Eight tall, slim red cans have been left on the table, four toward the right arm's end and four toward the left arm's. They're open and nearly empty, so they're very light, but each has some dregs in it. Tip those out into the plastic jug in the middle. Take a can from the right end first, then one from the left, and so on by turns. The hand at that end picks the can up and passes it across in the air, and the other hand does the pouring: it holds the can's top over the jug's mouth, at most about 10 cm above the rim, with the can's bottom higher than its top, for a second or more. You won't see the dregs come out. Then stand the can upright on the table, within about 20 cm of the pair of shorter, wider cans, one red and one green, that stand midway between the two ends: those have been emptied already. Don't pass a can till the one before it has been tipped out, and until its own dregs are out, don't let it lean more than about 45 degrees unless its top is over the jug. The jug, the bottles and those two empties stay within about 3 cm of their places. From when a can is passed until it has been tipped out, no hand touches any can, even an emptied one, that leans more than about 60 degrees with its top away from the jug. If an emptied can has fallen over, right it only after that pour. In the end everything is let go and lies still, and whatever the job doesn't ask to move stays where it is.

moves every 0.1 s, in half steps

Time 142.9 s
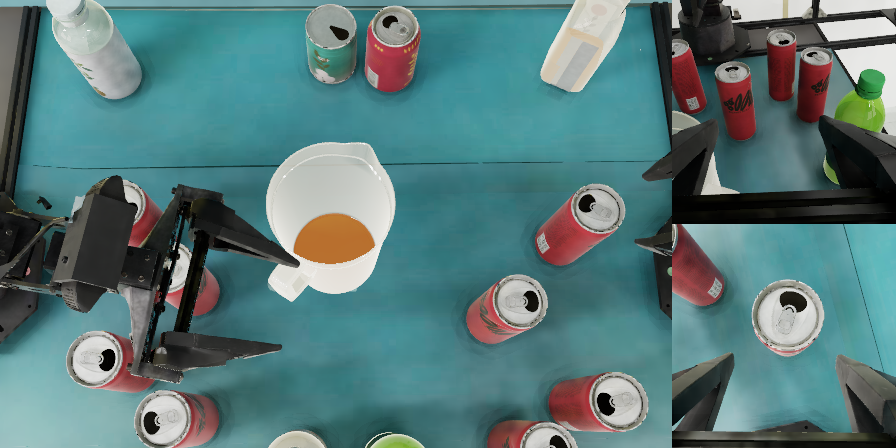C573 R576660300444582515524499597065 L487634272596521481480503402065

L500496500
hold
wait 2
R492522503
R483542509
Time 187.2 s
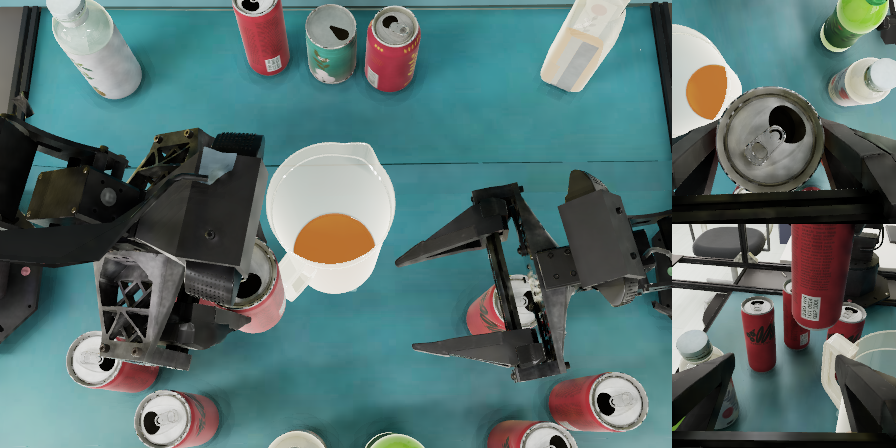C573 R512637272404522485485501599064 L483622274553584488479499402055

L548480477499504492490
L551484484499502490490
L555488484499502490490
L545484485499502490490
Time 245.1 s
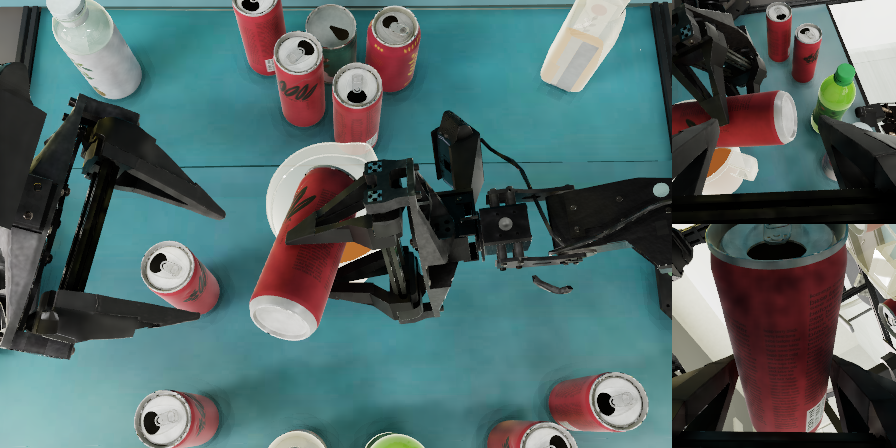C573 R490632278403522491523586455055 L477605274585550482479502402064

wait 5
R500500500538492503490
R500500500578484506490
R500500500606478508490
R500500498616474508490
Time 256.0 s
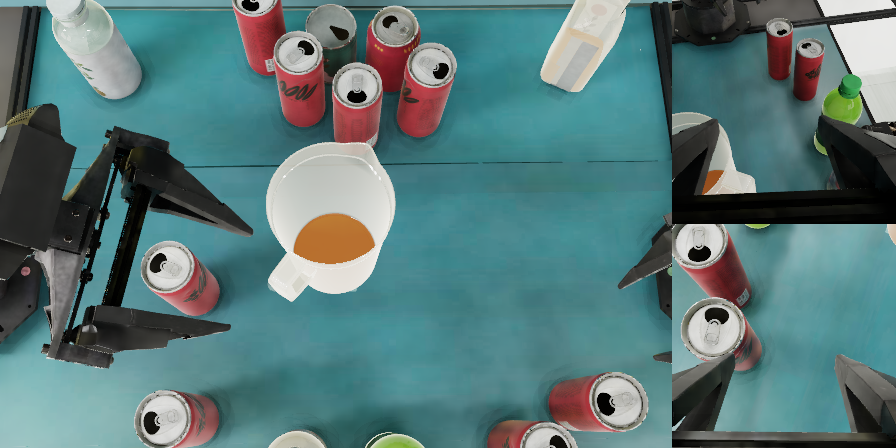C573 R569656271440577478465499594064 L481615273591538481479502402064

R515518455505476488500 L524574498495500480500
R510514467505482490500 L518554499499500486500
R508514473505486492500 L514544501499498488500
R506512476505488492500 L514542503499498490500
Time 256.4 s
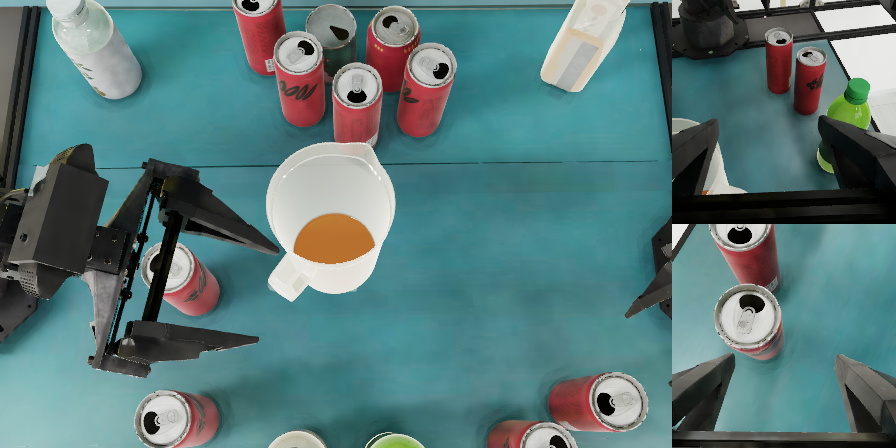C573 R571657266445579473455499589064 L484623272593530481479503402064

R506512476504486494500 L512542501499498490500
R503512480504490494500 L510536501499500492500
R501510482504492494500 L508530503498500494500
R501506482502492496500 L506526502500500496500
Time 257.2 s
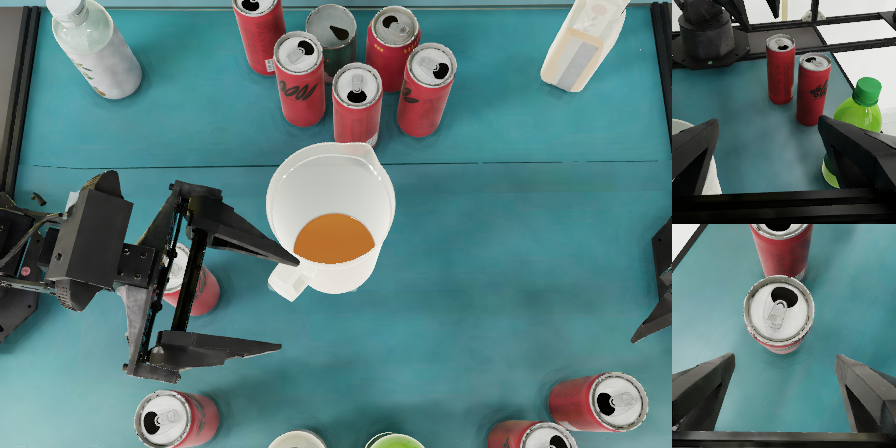C573 R574660261451582469446499584064 L488632272596521481480503402064

R499504490 L502516502
R497500492 L500510502
R494500494 L498508504
R494500494 L496508502
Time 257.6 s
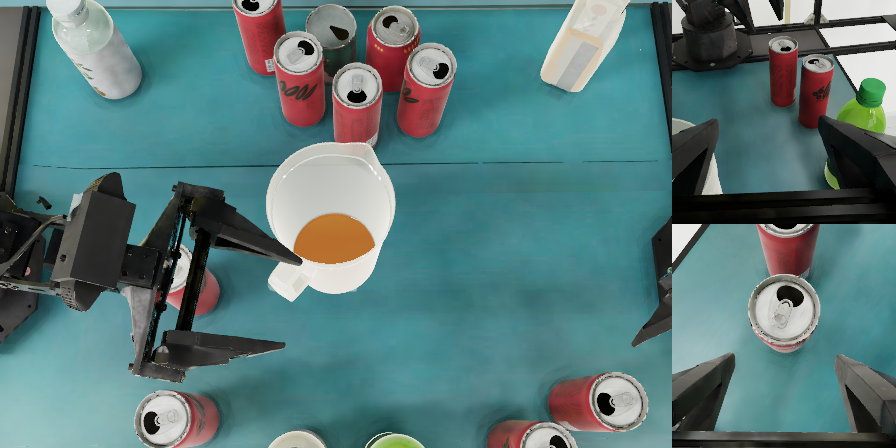C573 R574661261452582468445500583064 L488632272596520482481503402064

R494500496 L496508502
R494498496 L498508502
R494496496 L498504500
R494494496
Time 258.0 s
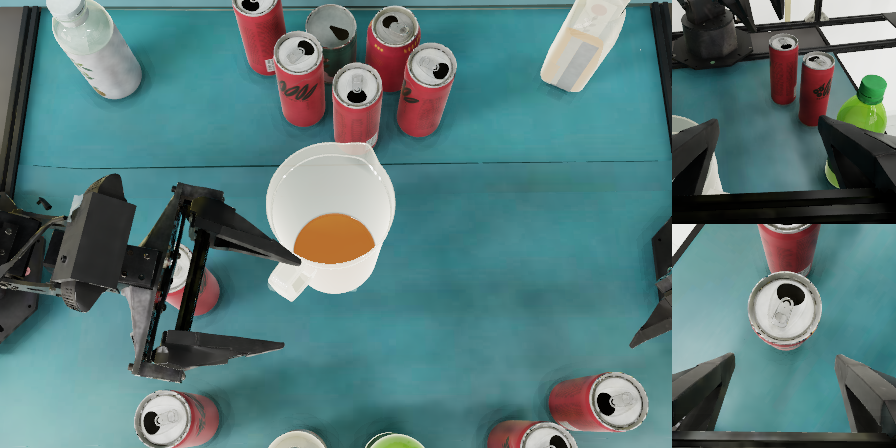C573 R574662261454583469444500583064 L488633272596520482481503402064

R494492496
R496494498
R498496500
hold
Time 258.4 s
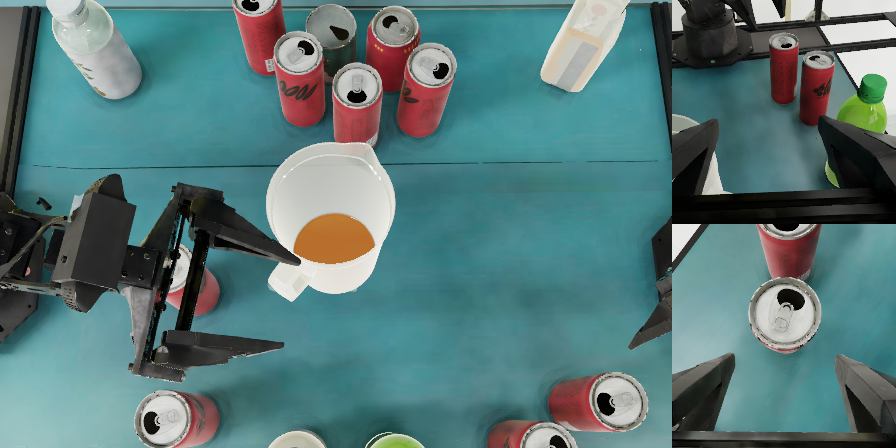C573 R574661260453583469444500583064 L488633272596520482481503402064

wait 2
R498518500
R498536498
R490554493
R487562491
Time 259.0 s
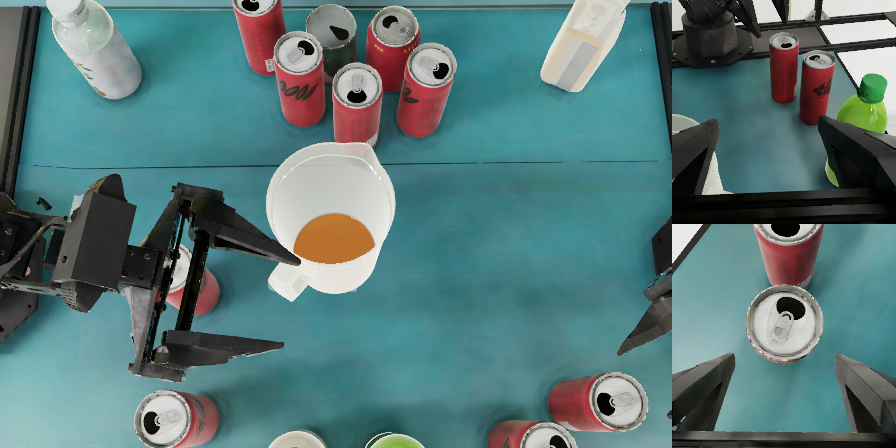C573 R571665259452582468444499583064 L488633272596520482481503402064

R485560489
R487556489
R489548491
R492544493
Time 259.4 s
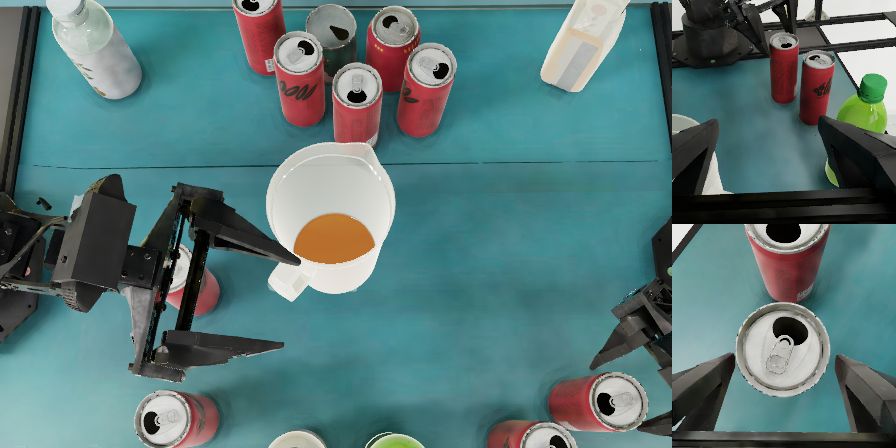C573 R567672256452582468444500583064 L488633272596520482481503402064

R496538496
R498534498
R502528500
R504524502
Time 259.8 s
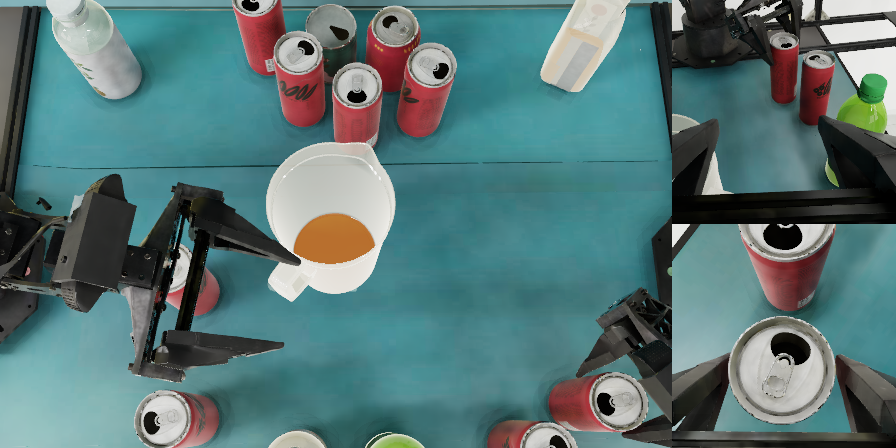C573 R565675255452582468444500583064 L488633272596520482481503402064

R508518505502500498479
R510516505502500498479
R510514507502500498487
R512514507502500496489
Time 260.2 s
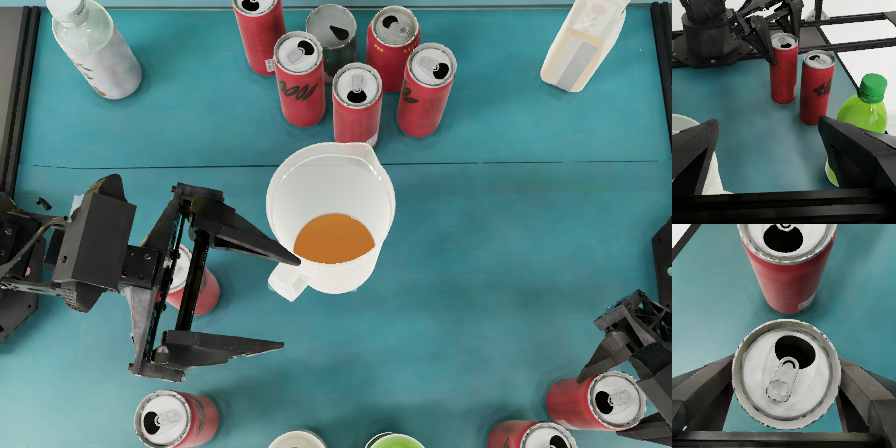C573 R565676254451581468444499583055 L488633272596520482481503402064

R512514507502500496489
R512514507504500496489
R512504507
R510492507
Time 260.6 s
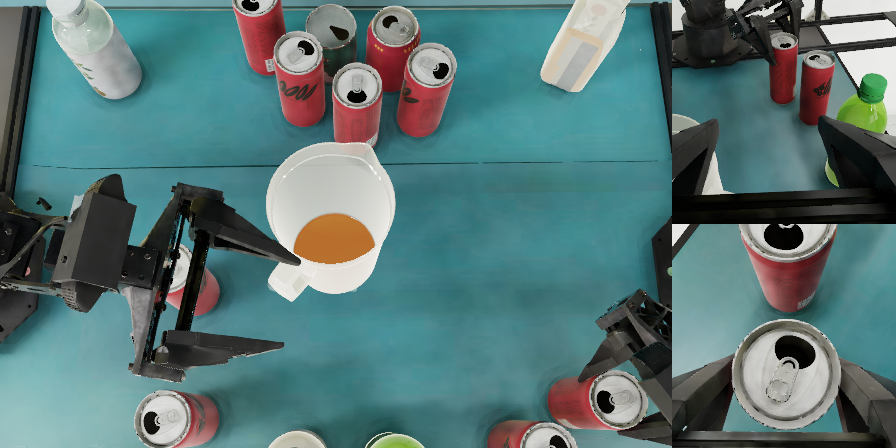C573 R566676255452582469445499583055 L488633272596520482481503402064

R499472510502504498490
R487454511500508500490
R461438517498516502490
R438428526496524504490
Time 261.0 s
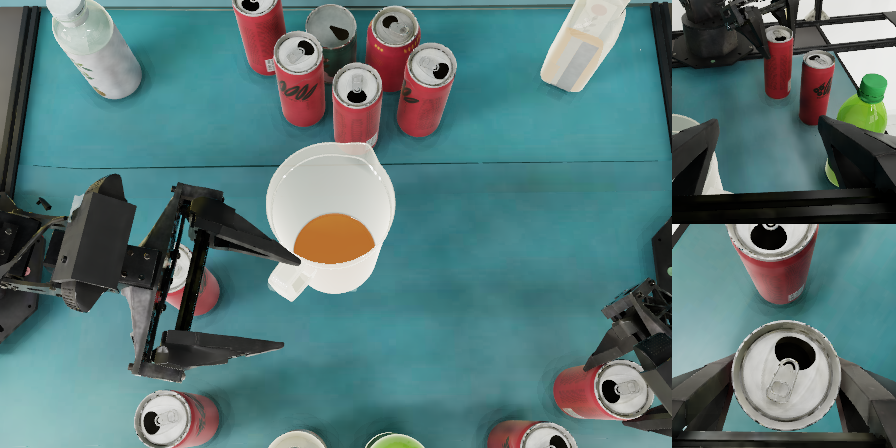C573 R564671258453584473448499586055 L488633272596520482481503402064

R425434535498530504490
R421444536498530504490
R425452535498526504490
R423454537498526504490
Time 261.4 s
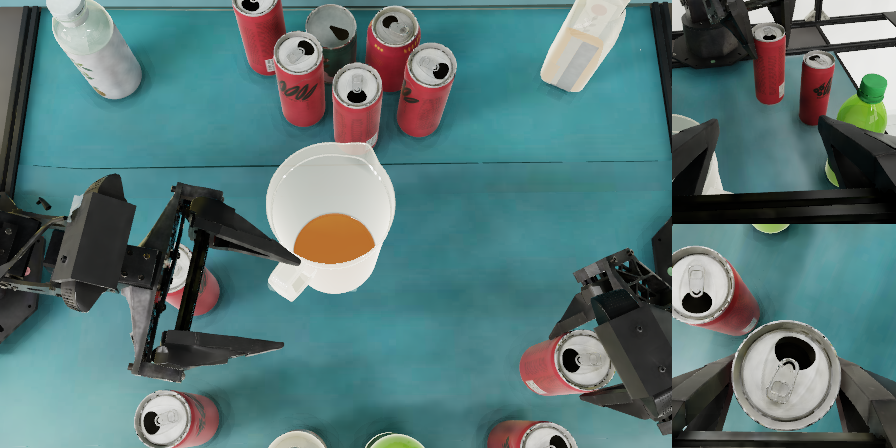C573 R553664264449584481463499593055 L488633272596520482481503402064

R421454534498524506490
R419452536498524506490
R417446532498520506490
R416442528498518506490
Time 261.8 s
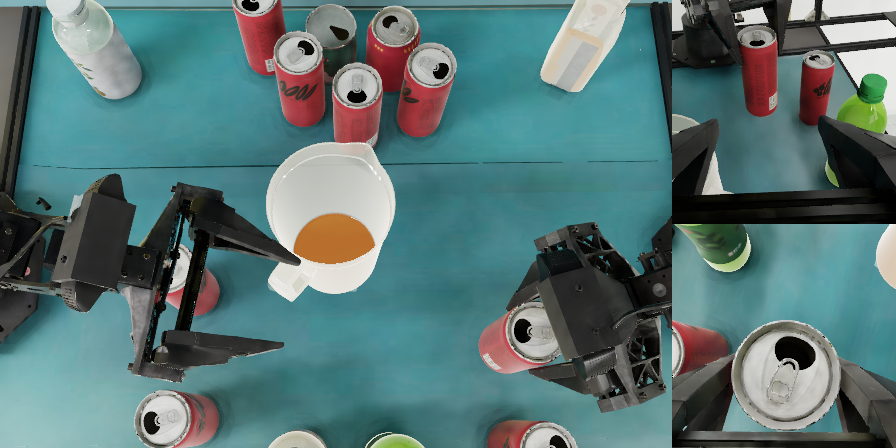C573 R541658269447584487475499597055 L488633272596520482481503402064

R416440522498516506490
R407428517500514504490
R397414513500512504490
R391402506498510506490
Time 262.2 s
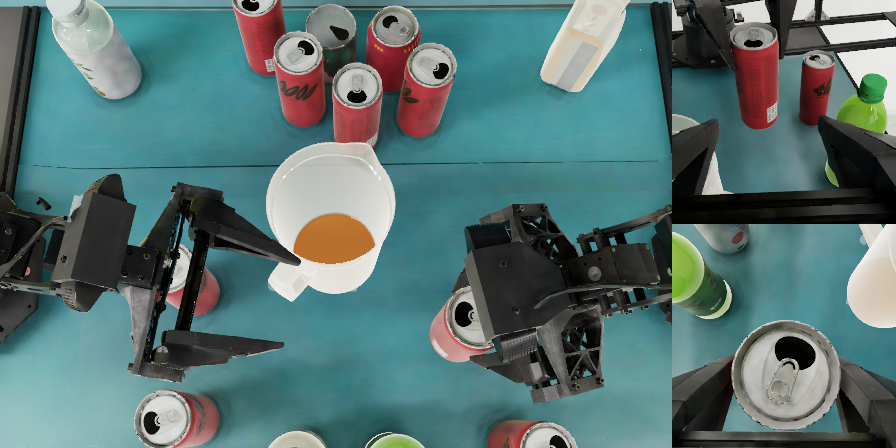C573 R526649271447584491481498598055 L488633272596520482481503402064

R392400502498508506490
R396400502498508506490
R400400501498506506490
R412408502497506508490
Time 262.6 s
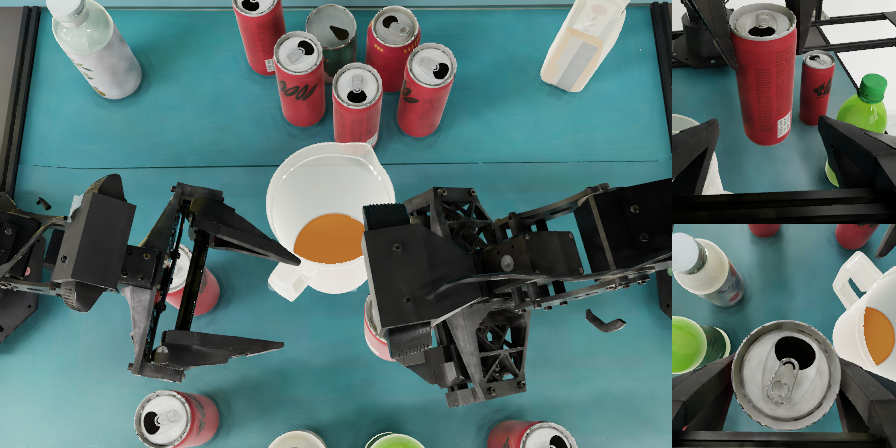C573 R509637270447584492484499599055 L488633272596520482481503402064

R422414502497506508490
R450434504499504508490
R475454508499504508490
R491464509497504508490
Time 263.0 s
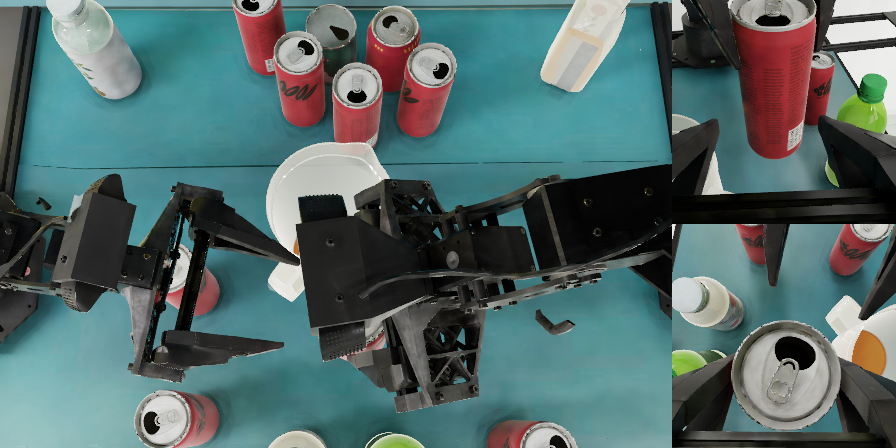C573 R502631269447584493484498599055 L488633272596520482481503402064

R495466510497502508490
R495468510497502508490
R495468510497504508490
R498474506498502506490
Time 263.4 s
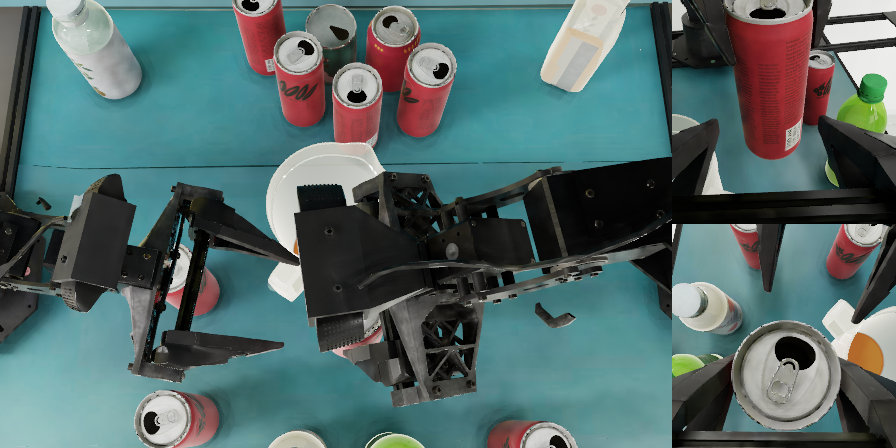C573 R501630270446584493485499599055 L488633272596520482481503402064

R500478504
R502482502
R502488502
R504490500
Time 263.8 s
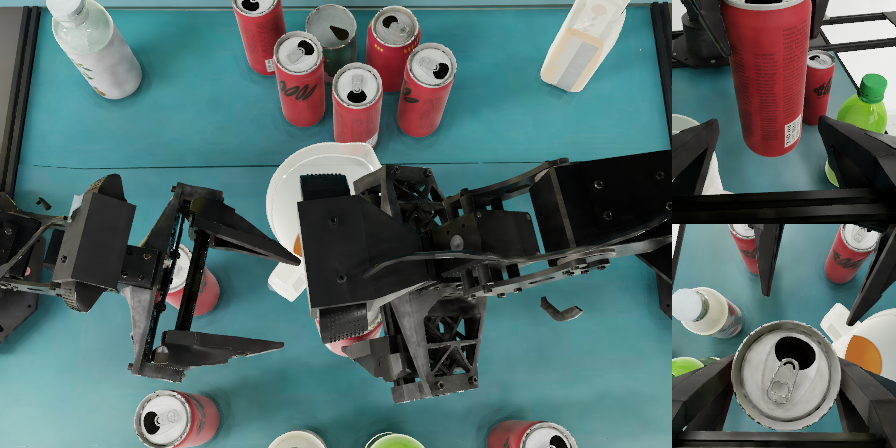C573 R501628270444583493486499599055 L488633272596520482481503402064

R502496500
hold
hold
hold
L518500495
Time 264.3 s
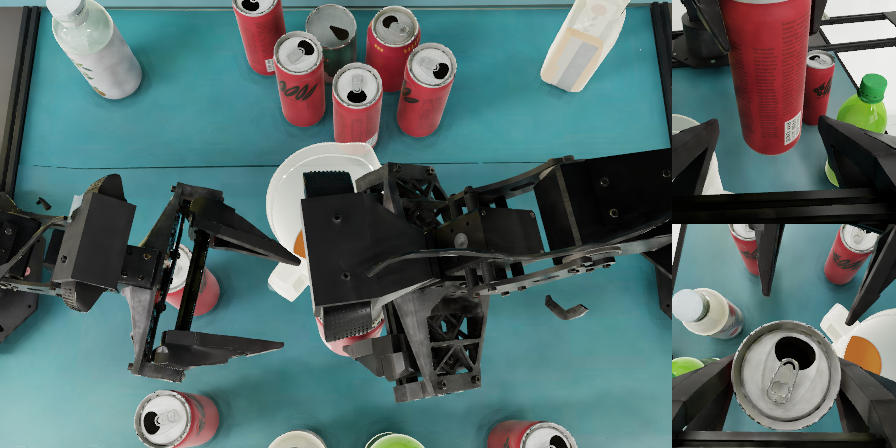C573 R501627270444582493486499599055 L488634272596521482481503402064

L538498495
L557496490
L565496489
L561498490
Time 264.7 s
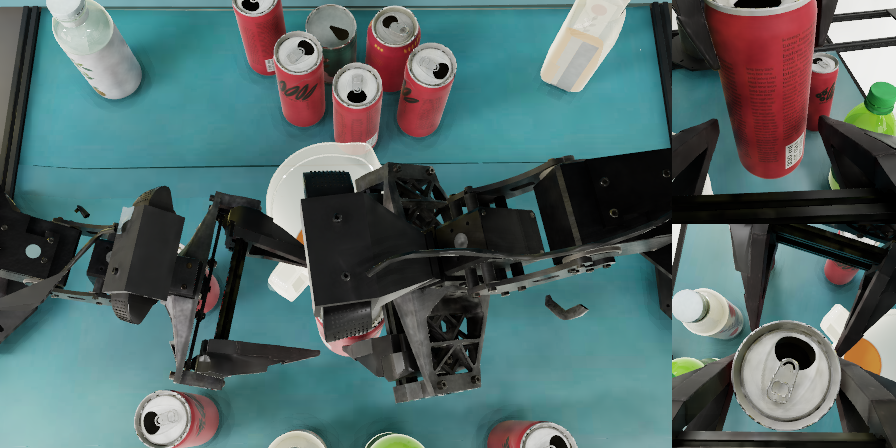C573 R501627270444582493486499599055 L496635271596522482480504402064

L553496492
L540494495
L532490494
L520488497498500496479
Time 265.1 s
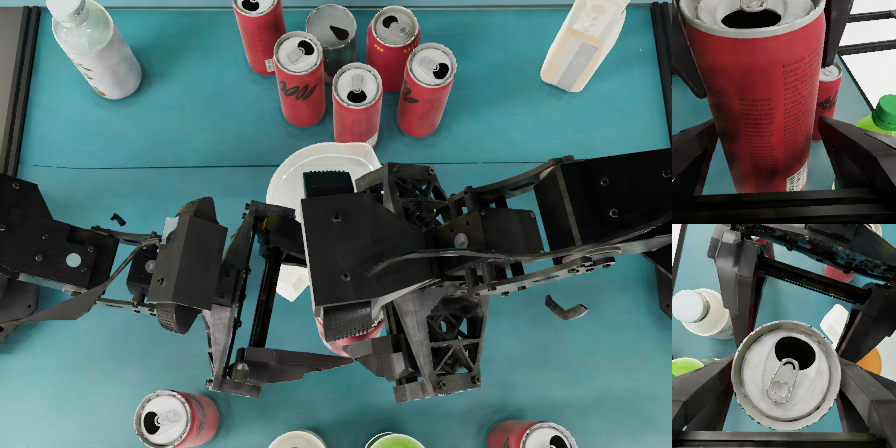C573 R501627270444582492486499599055 L502637269596522482480504402060

L512486499498500496479
L508486499498500496487
L508484501498500496490
L508484501498500496490
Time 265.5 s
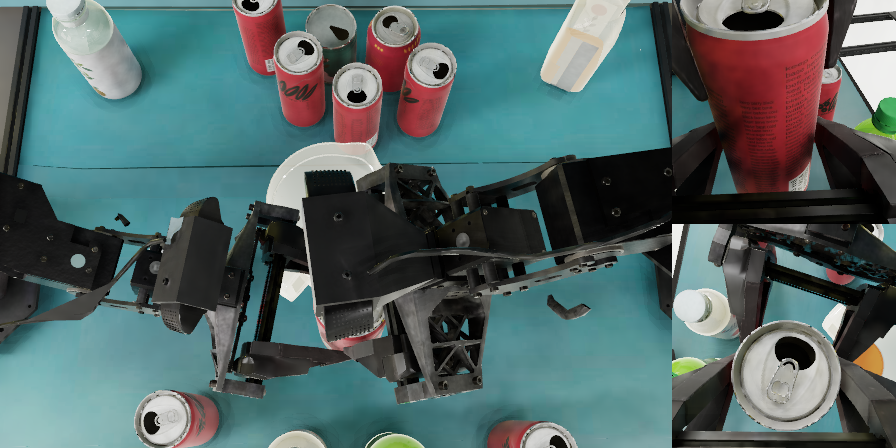C573 R501627270444582492486500599055 L503637269596522481480504402054

L506486500498500496490
R498504502502500500514 L504490498
R498506502502500498510 L502492500
R498506500502500498508 L502492500
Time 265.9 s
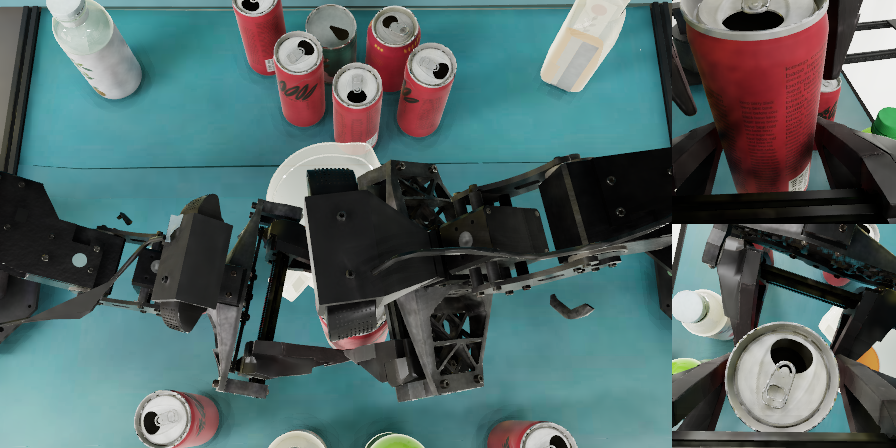C573 R501627271443582493486499599063 L504635269596520481480503402054

R500504498
R498504496 L498504500
R498504496 L498504500
R498504496 L498504500
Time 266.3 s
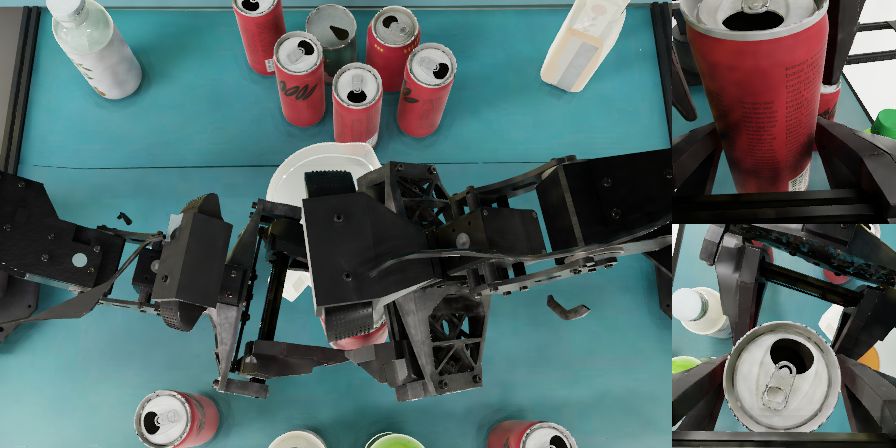C573 R501627271444583493486499599064 L504635269596520481480503402054

R522482502498500502500 L498504500
R544462507500500506500 L498504502
R552452508497500508500 L498504500
R559444510497500514500 L496506504494498504490
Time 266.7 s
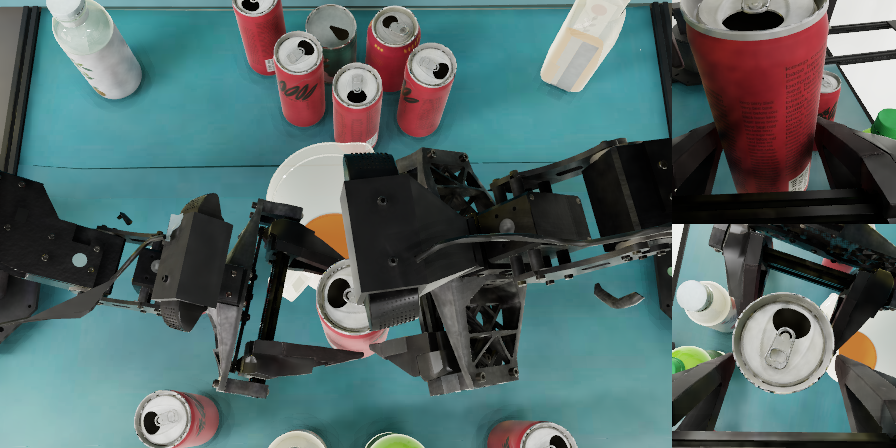C573 R505623271443581493486499599064 L504635269596520481480503402054

R563446511497500518500 L494506506486496503490
R559452510497500518500 L493506508484496505490
R553456510494500526500 L489506511476494504490
R551458510494500534500 L487506517468490506490
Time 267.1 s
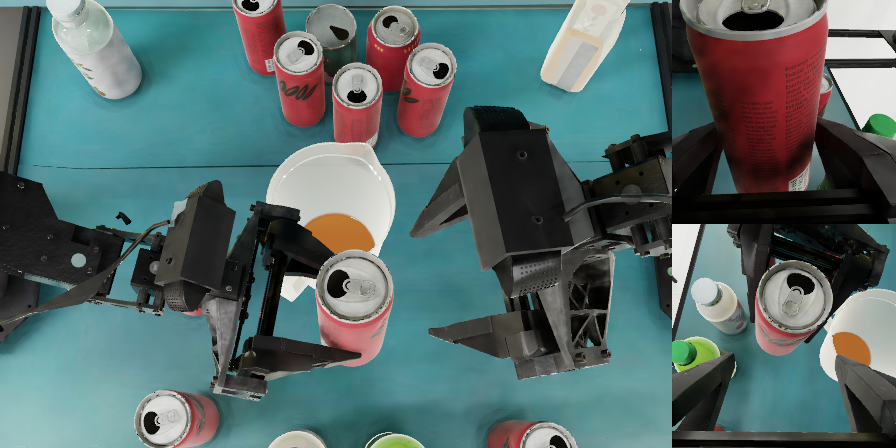C573 R516614273432573491486499599064 L503636269596520481483489402054

R548462507493500540500 L484508521464488505490
R544466507493500540500 L484506523462486505490
R534474504494500534500 L484506523462486505490
R528480504494500528500 L486504521460486505490
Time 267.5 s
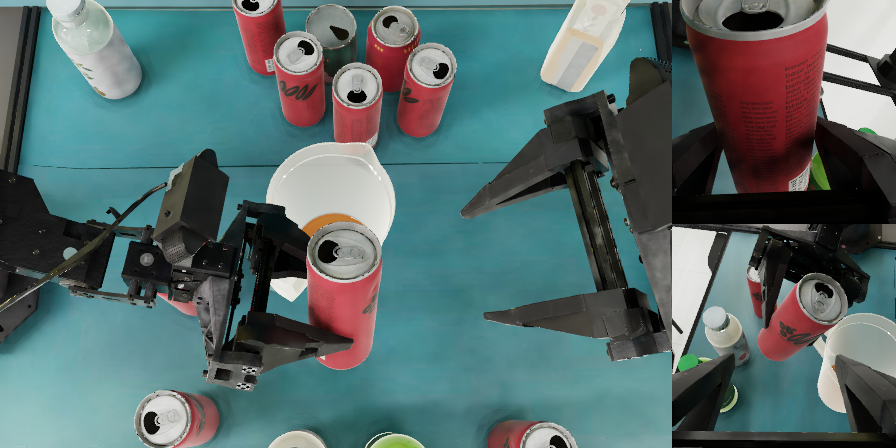C573 R523608274417555488486500599064 L501637272597520483491464407054

R516492501497500516500 L488504521460486505490
R508500499498500506500 L488504523462486505490
R500506498 L490502523462488505490
R500508498 L492500524462488505490
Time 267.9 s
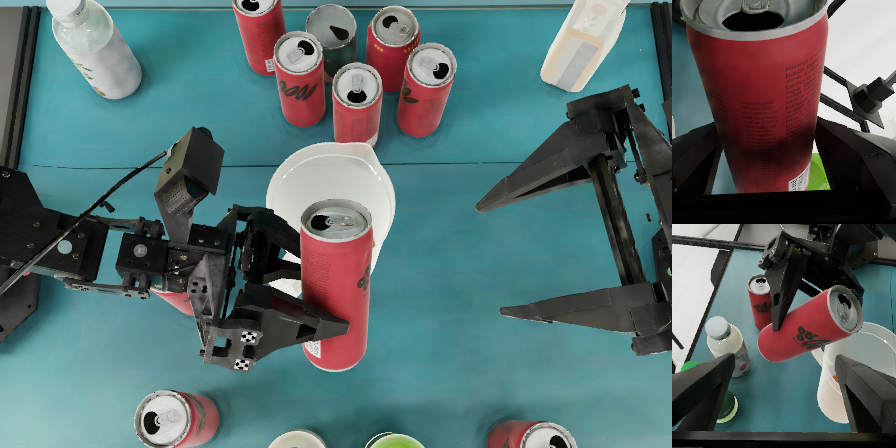C573 R524607275415551488486500599064 L499637274597519485500440420054

R500508498 L496498522462486505490
R500508500 L496496522462486505490
R500506500 L501496520462486505490
R500502498 L502492524462486505490
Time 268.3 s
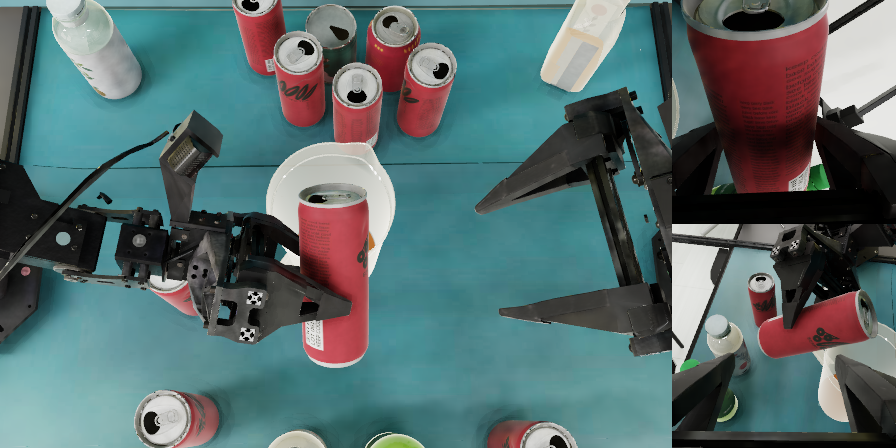C573 R524607275415551488486500599064 L499637276597519488507424435054

L506486523464488503490
L509482521470488502490
L509480517476490498490
L509480517476490498490
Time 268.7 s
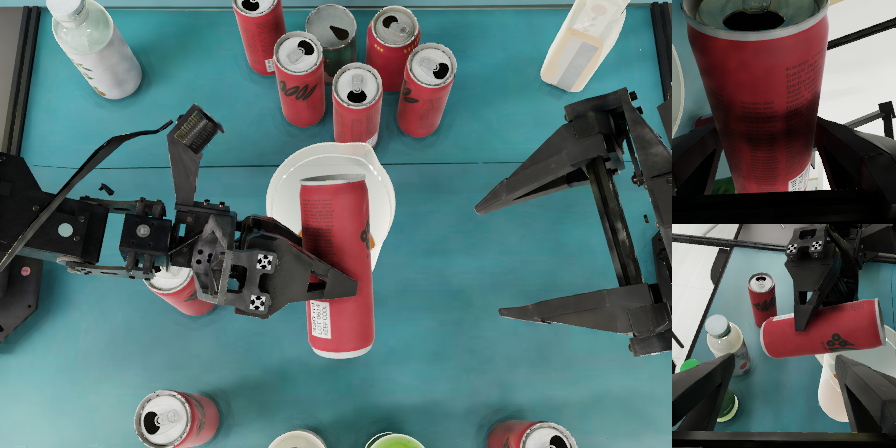C573 R524607275415551488486500599064 L500637279598520490514412455054

L511480517474490500490
L511480519476490500490
L509484515444484502490
L505488510409478505490
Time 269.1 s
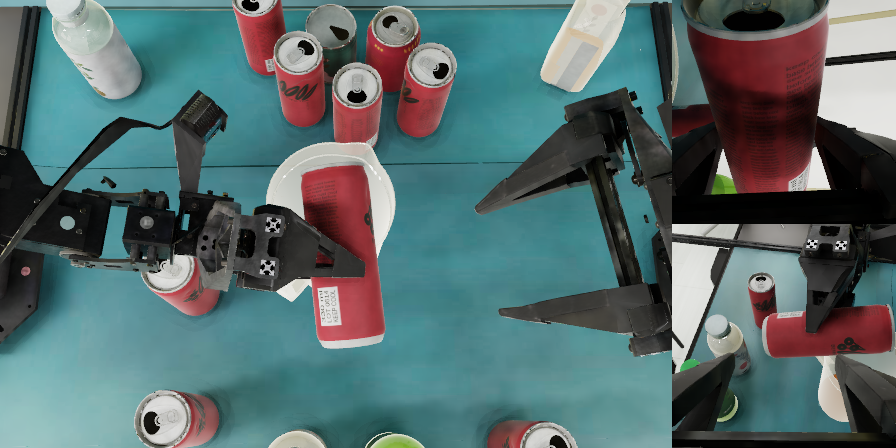C573 R524607275415551488486500599064 L501635280598519493518403486054

L503492508393476506490
L504492506393476506490
L504492506436484503490
L504492506476494500490
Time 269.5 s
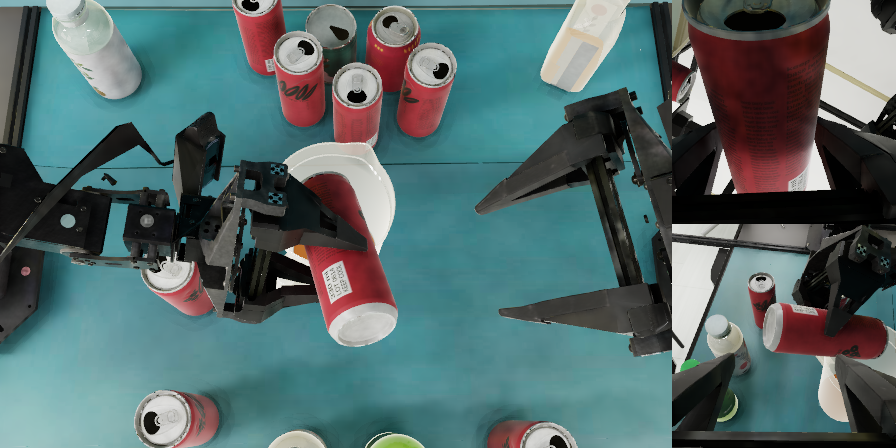C573 R524607275415551488486500599064 L501634280598520494521411540054

L504494506
L504494506
L502492506
L502492506
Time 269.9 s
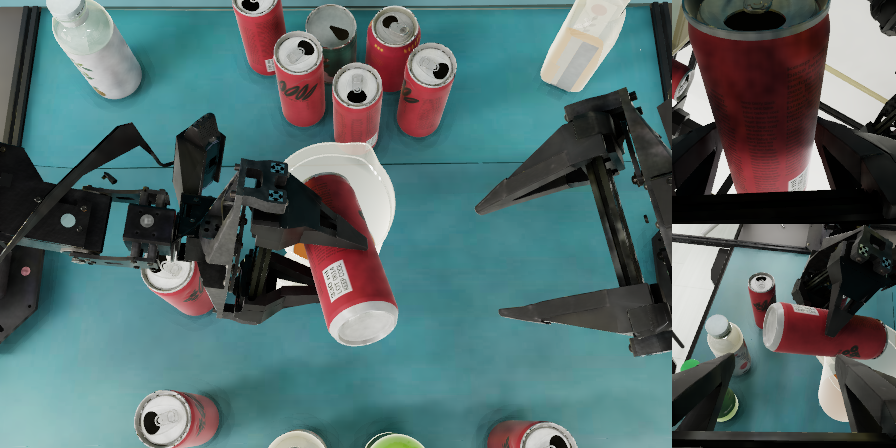C573 R524607275415551488486500599064 L501634281598520493521411542054

L504494506
L502496504
hold
hold
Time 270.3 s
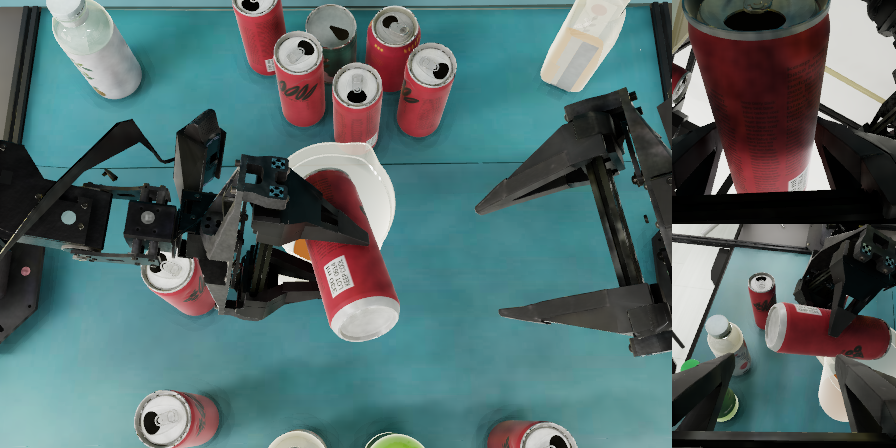C573 R524607275415551488486500599064 L502634281598519494520411541054

hold
L500498500540508497490
L500498500579516494490
L500500498607522492490
L498502496615526492490
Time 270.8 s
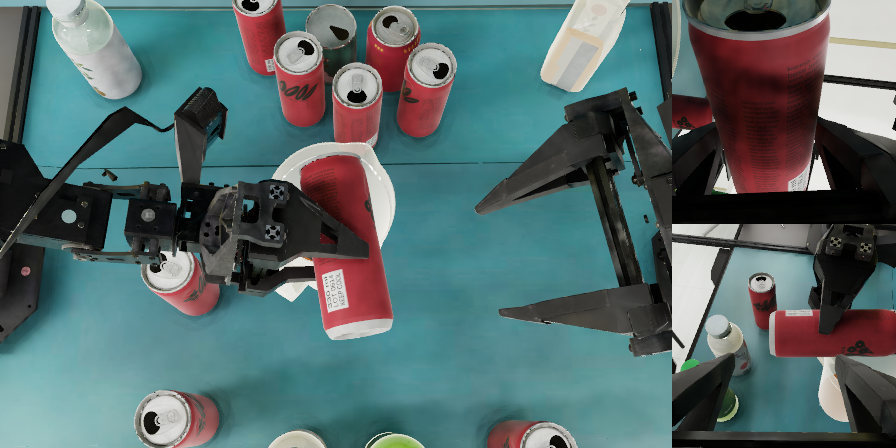C573 R524607275415551488486500599064 L502634282598519494518402490054

L498500496619526491490
L498500494621528491490
L487486517586514496490
L475472542550500498490
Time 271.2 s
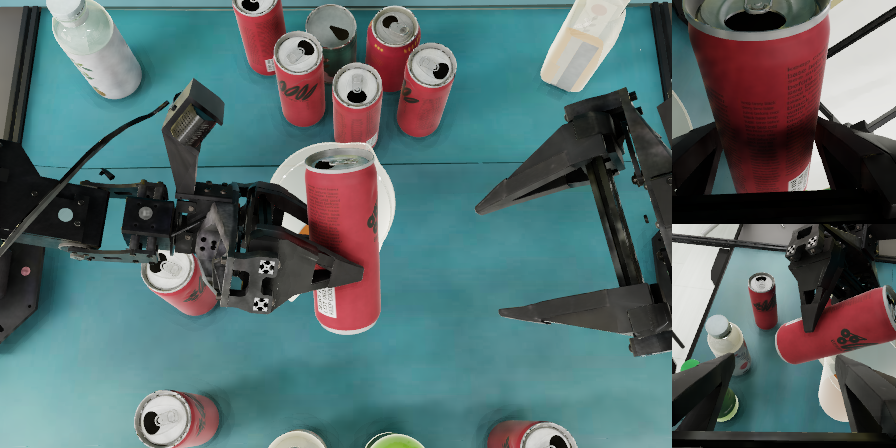C573 R524607275415551488486500599064 L501632283598519494509429430054

L470468554526492500490
L467478566522488500490
L463490569524488504490
L463498566524488504490
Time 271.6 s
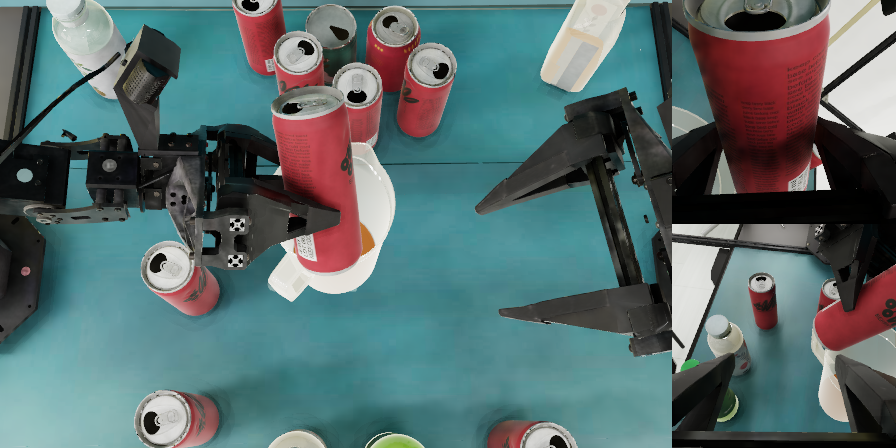C573 R524607275415551488486500599064 L496626295598517503513440421054

L461508569526488506490
L459520571527486508490
L463520566525488508490
L461528565523486510490
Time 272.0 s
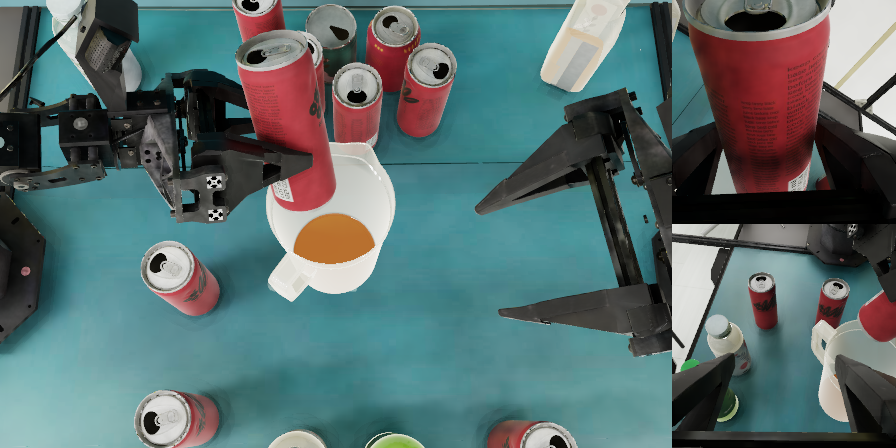C573 R524607275415551488486500599064 L490626307597518514520454413054

L461534567523486512490
L463534562521486512490
L463536564521486512490
L461540565523486512490
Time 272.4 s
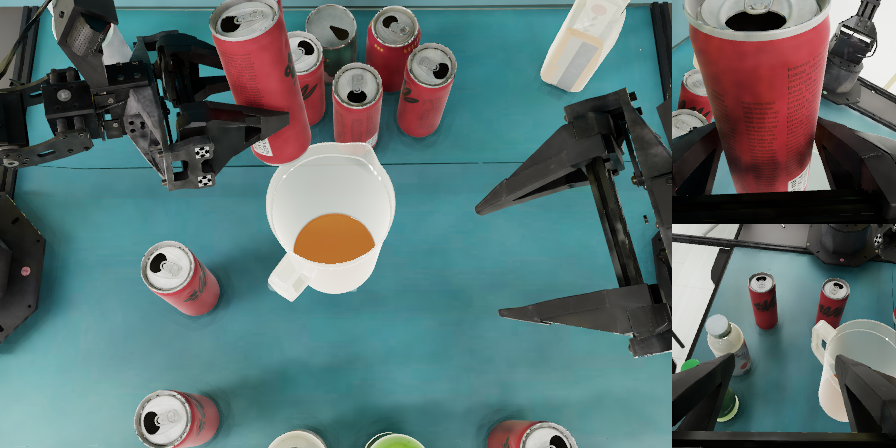C573 R524607275415551488486500599064 L484629318595519525530469410054

L463540564521486512490
L463540564521486514490
L463546564521486516490
L465544562519486515490
